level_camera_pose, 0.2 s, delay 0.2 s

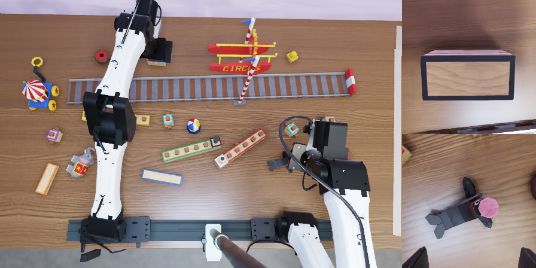R 296 753 161, 9 93 35, 97 -1 -22, 48. L -138 829 512, 4 96 26, 100 -2 -9, 91. Camera 912, 2 96 28, 100 -2 0
R574688290509593535597499478048 L465707378504596526600498491091

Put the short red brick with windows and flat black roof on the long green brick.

R576686292506591541599501484047 L465710378503597525600499492091
